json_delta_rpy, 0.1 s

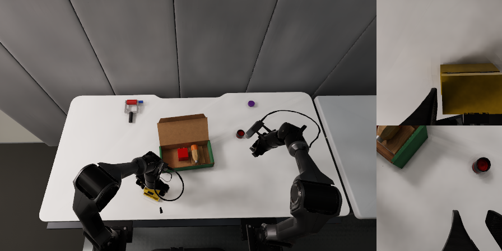R 346 -288 151, 24 24 -94, 72 -69 0, 38. L 182 149 45, -22 11 -97, -41 -91 -1, 80. Camera -46 5 1025, 49 -1 -87, 0 -100 1

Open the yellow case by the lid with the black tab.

{"right": {"grip": 0.37}, "left": {"grip": 0.79}}
